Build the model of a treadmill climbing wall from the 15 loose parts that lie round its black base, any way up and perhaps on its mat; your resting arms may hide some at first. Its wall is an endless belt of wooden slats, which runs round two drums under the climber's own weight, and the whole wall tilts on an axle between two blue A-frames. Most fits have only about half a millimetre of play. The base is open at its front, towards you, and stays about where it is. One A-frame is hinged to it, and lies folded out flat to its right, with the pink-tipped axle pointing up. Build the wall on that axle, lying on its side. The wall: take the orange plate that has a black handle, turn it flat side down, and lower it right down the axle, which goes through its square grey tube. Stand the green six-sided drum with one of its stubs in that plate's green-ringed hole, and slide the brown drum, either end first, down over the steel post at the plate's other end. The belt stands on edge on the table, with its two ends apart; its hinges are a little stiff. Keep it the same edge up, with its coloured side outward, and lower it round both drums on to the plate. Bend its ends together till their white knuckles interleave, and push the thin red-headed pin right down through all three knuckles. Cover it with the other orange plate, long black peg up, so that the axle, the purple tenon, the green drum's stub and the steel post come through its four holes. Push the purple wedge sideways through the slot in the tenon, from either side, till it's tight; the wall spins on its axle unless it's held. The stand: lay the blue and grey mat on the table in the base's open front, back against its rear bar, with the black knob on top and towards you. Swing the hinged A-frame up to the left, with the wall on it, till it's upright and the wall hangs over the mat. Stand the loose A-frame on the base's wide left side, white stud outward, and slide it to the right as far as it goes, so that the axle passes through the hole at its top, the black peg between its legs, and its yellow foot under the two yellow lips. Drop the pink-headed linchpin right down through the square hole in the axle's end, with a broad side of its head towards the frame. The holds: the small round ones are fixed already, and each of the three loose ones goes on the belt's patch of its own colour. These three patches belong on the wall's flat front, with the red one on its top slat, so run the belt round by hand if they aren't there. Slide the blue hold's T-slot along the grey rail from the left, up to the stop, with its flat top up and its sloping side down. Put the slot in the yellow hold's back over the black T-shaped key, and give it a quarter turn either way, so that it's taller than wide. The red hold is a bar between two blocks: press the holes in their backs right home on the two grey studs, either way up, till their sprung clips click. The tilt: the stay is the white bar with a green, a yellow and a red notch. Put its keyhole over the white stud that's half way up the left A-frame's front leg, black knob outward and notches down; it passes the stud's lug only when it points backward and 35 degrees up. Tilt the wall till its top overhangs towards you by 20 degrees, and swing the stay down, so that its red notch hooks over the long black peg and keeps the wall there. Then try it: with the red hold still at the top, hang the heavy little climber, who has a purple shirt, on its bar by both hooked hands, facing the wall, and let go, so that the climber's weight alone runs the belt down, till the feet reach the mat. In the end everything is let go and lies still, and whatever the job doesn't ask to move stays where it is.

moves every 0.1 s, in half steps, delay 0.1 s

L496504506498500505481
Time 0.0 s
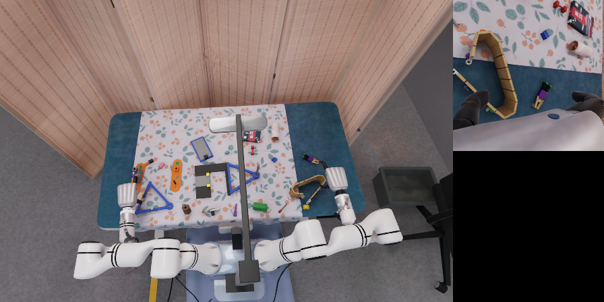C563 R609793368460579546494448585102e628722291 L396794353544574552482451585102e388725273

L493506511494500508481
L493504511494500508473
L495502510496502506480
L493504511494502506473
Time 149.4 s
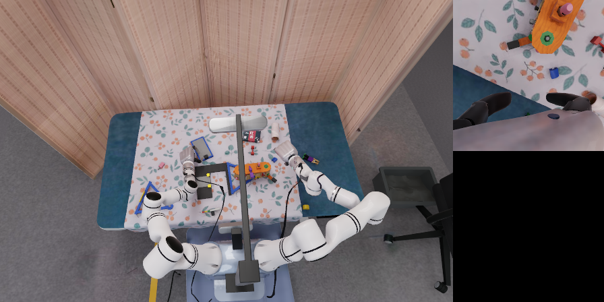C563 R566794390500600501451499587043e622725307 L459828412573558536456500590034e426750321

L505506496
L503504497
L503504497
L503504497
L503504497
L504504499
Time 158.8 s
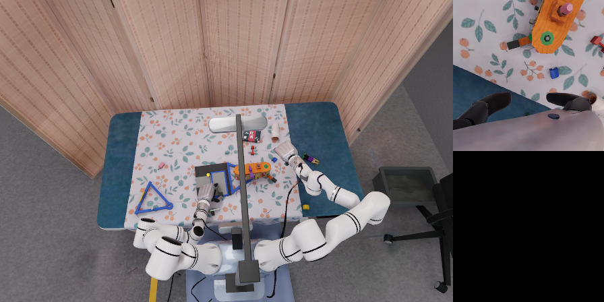C563 R566794390500600501451499587044e622725307 L488834359582556511486501599017e418765300

hold
hold
hold
hold
L496498499500500500516
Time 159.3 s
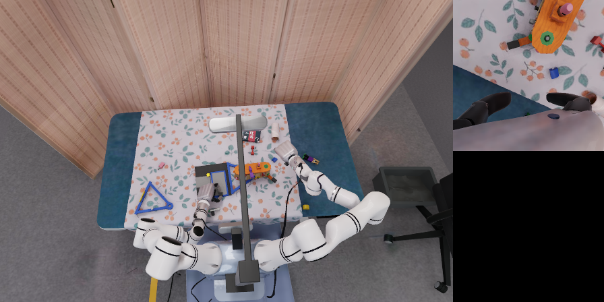C563 R566794390500600501451499587044e622725307 L488834359582556511486501599017e418764300

L496496499500500500516
L482486496500500500509
L471476491
L458458508
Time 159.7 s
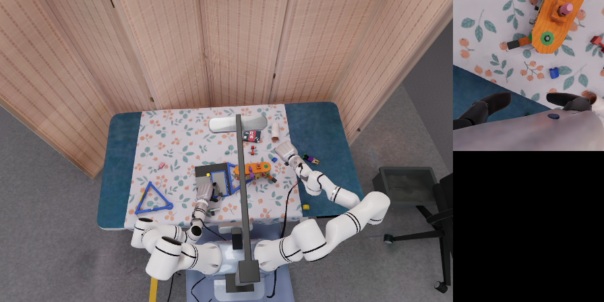C563 R566794390500600501451499587044e622725307 L485832359582556511486501599027e416762300

L460440525
L479426554499502504500
L500420570500506506500
L523414577501508508500
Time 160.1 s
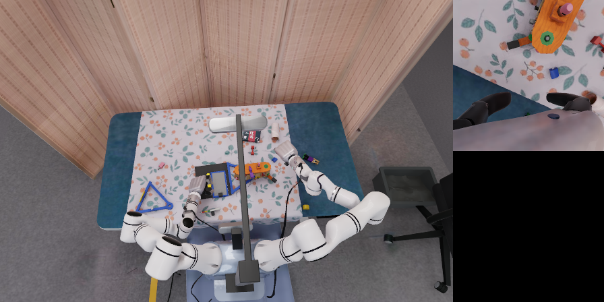C563 R566794390500600501451499587044e622725307 L478820367581558511487501599027e409751306

L531418574498510511500
L556424567498512513500
L571430562500512517500
L579452538498512513500
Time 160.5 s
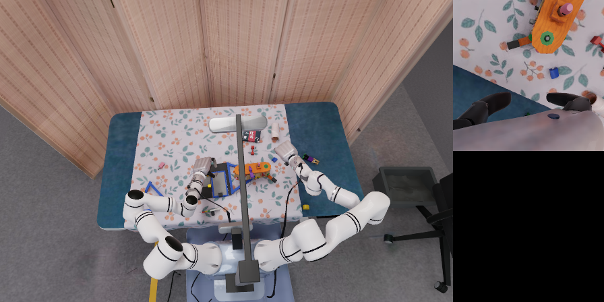C563 R566794390500600501451499587044e622725307 L485804382574567505494499600027e415737321

L573470521498510511500
L572484511496510512500
L553488505498506507500
L554496498499506504500
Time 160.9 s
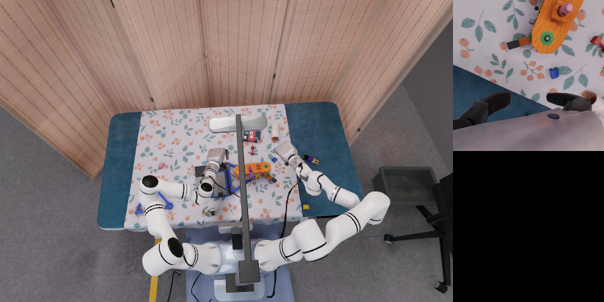C563 R566794390500600501451499587044e622725307 L499797388568573500500500600027e429729331

L563502497498506507500
L581498495498508507500
L556500495498504505500
L555504493
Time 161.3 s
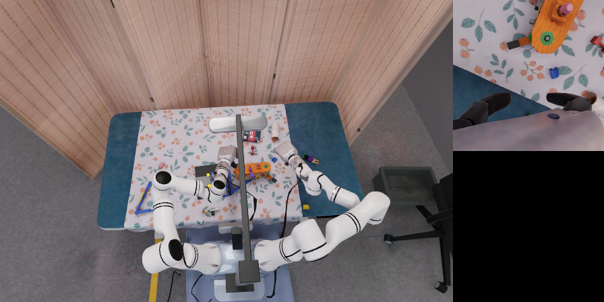C563 R566794390500600501451499587044e622725307 L511796389565576498503500600028e441729335

L564506494
L581506490
L554506491
L546514492
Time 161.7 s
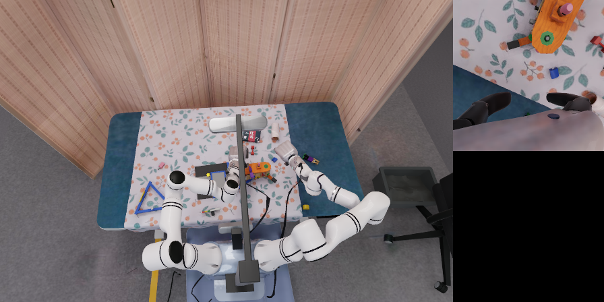C563 R566794390500600501451499587044e622725307 L523796389565576498503500600028e452730336

L547520496
L552520490
L542516492
L527512492
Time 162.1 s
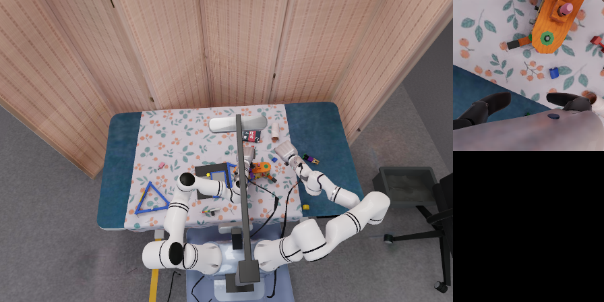C563 R566794390500600501451499587044e622725307 L531799389564576498503500600028e460732335

L518514491
L514518493
L516518492
L514516493e518498496
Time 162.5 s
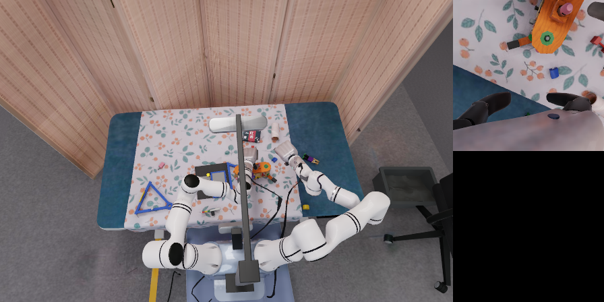C563 R566794390500600501451499587044e622725307 L535801389564576498503500600028e464733334

L514516493e516496498
L511514494
L509512495500502500484
L508514493500502500484
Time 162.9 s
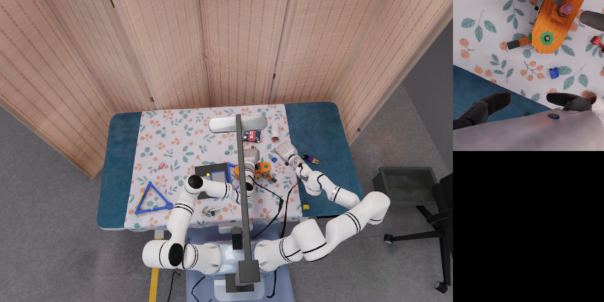C563 R566794390500600501451499587044e622725307 L536803389565576498503500600027e467733333

L504510494498502501478
L502506495498502501486
L501504497501502502494
L501504497501502502494
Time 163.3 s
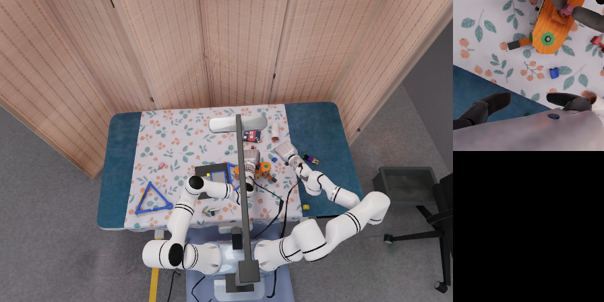C563 R566794390500600501451499587044e622725307 L537804388565576498503500600012e467734333

L501502497500502500494
L501502497
L501502497
L501504497
L501502497
L501502497
L501502497
L501502497
L501502497
L499500496
L497498497
L492492496501500497494
L486486496502500495494
L478478499503500490494
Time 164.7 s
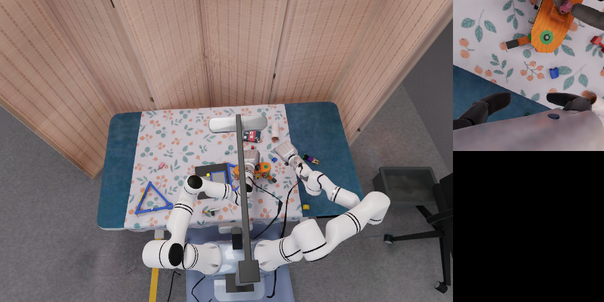C563 R566794390500600501451499587044e622725307 L536804387566575497504500600012e465734333

L470472500503500490493
L462468501505498490493
L458466500506498487493
L451466500507498485493
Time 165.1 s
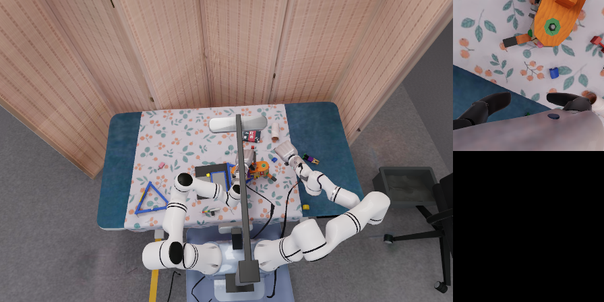C563 R566794390500600501451499587044e622725307 L531798386572570498504498600012e456733335

L447466500507498485493
L442468499507498485493e426490495
L440470498507498485493
L437476497506498487493
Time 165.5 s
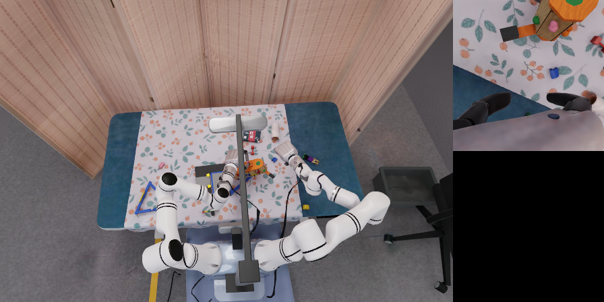C563 R566794390500600501451499587044e622725307 L521792385580560501503494600012e441732334

L437478497506498487493
L435484498507498485493
L435488498507498485493
L435492496505498485493
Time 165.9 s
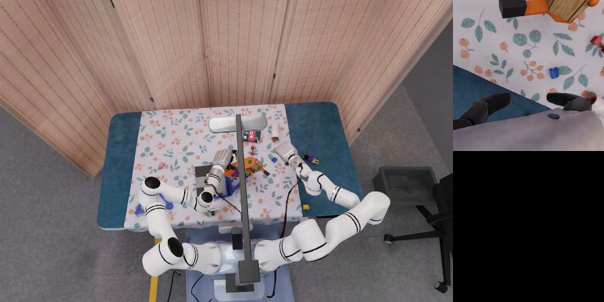C563 R566794390500600501451499587044e622725307 L509788384586550504501490600012e426733329

L432494494505496485493
L432500494505496485493
L432504494505496485493
L434508494504496486493
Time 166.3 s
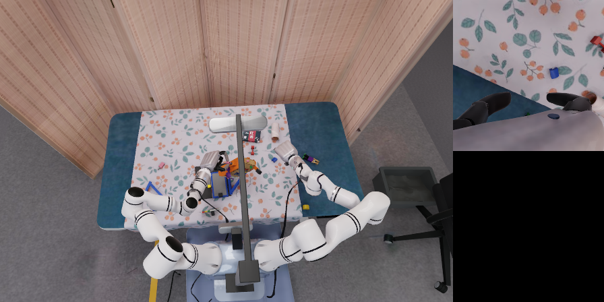C563 R566794390500600501451499587044e622725307 L497787382592539507498487599012e412735319

L434512494504496486493
L434516494504496488493
L434520494504496488493
L437526495504496488493
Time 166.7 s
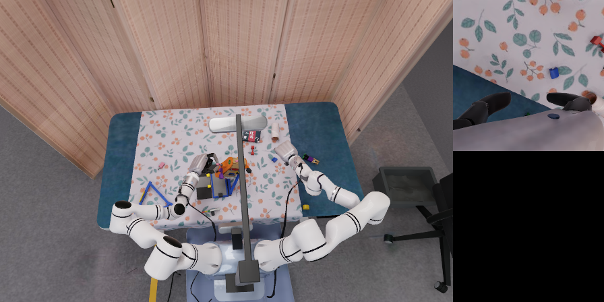C563 R566794390500600501451499587044e622725307 L485789381596527510494486599012e403738308

L439528494504496488493
L461520497504498494493
L467520497503498497493
L469522496501498491493
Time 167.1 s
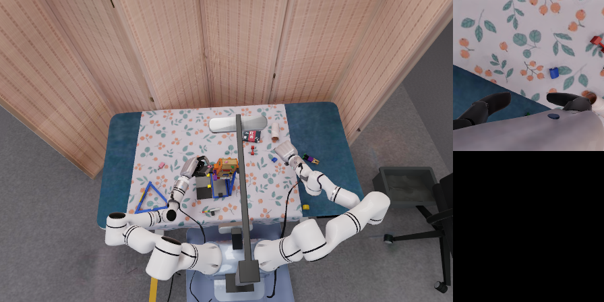C563 R566794390500600501451499587045e622725307 L476793380598518512491483598012e399741299

L473518497
L480516497501498497493
L480516499501498496493
L482516498
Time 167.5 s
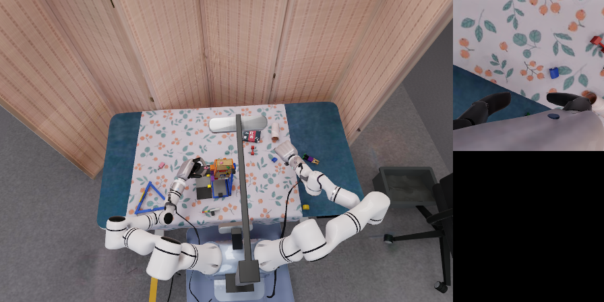C563 R566794390500600501451499587045e622725307 L471795379598513513490483598012e398743297

L485514499499498498493
L487514498501498496493
L487514498
L489512498499498498493
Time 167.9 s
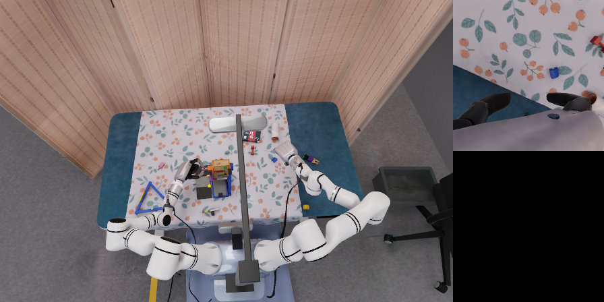C563 R566794390500600501451499587045e622725307 L468798379599511513489483598012e399745296

L489512498499498496493
L493510498
L496508499
L497504499
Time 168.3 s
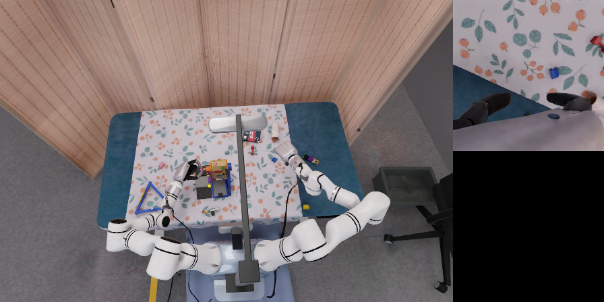C563 R566794390500600501451499587045e622725307 L466799379599509514488483598012e399746295

L499504498
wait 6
R513516478500506500500 L502502499499500498514
R529530456500514500500 L502502499499500498505
R536540445498518501500
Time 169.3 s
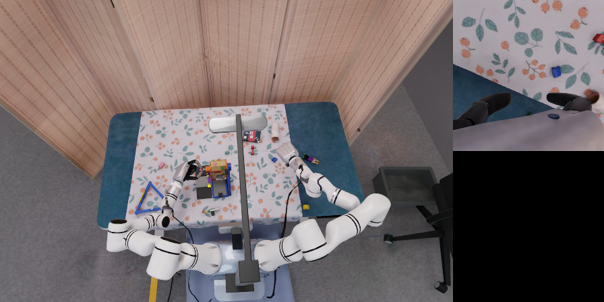C563 R568796388501600502454499589045e623727304 L466799379599509515487483598012e399746295

R532538446498518501500 L499500498500500500516
R531538444498518501500 L499498498500500500516
R531538444498518501500 L497498497500500500509
R534538446498518501500 L488496496
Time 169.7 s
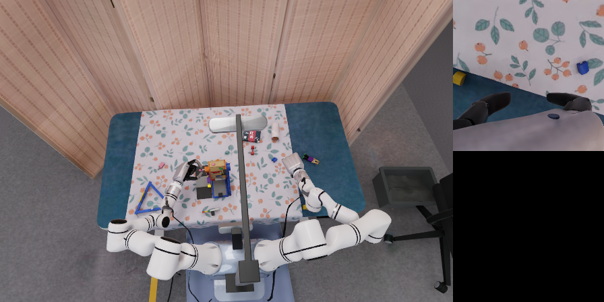C563 R575804377501600501465500594045e624737292 L466800379599509515487483598021e399746295

R534538446499518503500 L479496495
R534538446499518503500e480548414 L475496496
R533538444498518501496e473546412 L467496497
R529536445501520502500 L462494494
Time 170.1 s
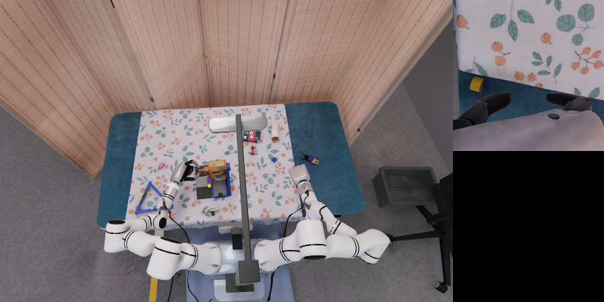C563 R583811366501600500477500597045e621746277 L462799378599508515487484598022e398744294

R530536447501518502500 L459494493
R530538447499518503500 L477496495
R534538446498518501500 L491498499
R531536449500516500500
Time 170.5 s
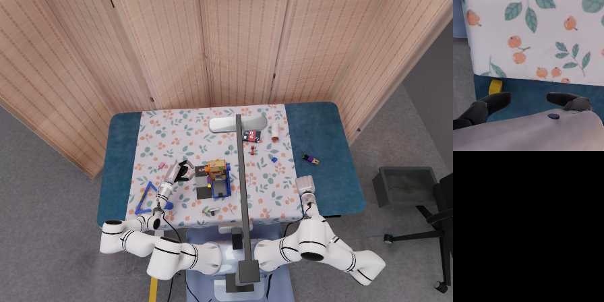C563 R590818356501600500490500600045e615751261 L455799377598509515487483598022e396742293

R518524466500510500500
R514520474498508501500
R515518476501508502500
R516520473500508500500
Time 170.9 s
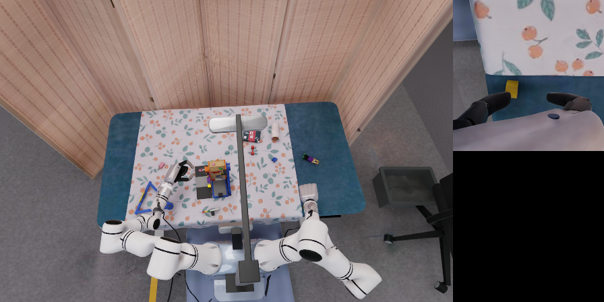C563 R594823349501600501498499600045e609753252 L455799377599509515487483598022e396742293

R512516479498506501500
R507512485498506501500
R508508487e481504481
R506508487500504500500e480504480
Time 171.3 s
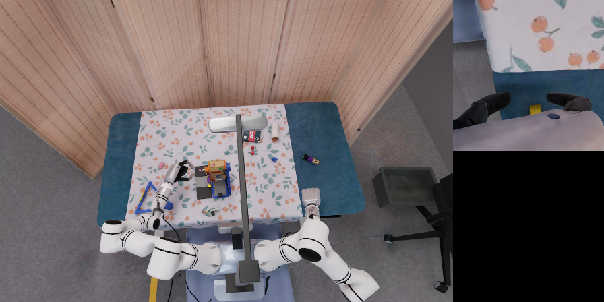C563 R596826345501600500502500600045e606753247 L455799377599509515487483598022e396741293

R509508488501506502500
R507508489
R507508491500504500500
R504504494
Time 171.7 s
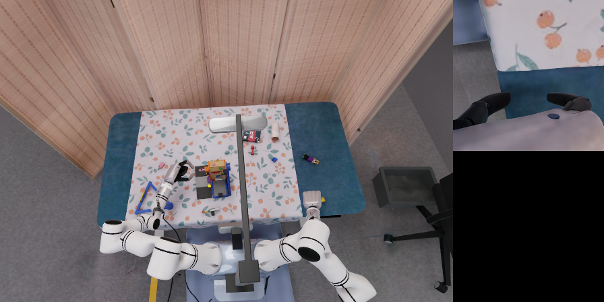C563 R598827342500600500505500600045e603753244 L455799377599509515487483598022e396741293

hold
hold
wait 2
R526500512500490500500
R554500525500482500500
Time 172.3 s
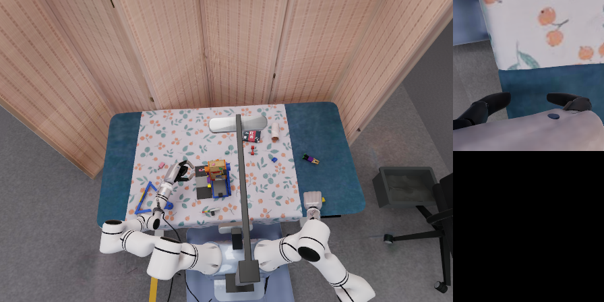C563 R599828342500600500505500600045e603753244 L455799377599509515487483598022e396741293

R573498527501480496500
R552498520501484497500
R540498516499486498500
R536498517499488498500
